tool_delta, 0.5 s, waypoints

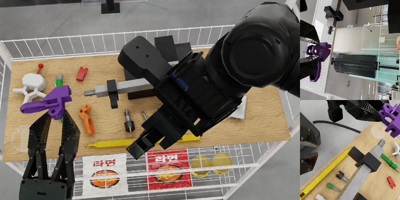R -24 640 209, -42 91 -3, 58 30 75, 11. L -168 583 246, 11 -35 93, -99 3 12, 22. Camera 774, 0 90 43, 100 0 0

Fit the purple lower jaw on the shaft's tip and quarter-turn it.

R500500500500500500499 L505486499503497508478
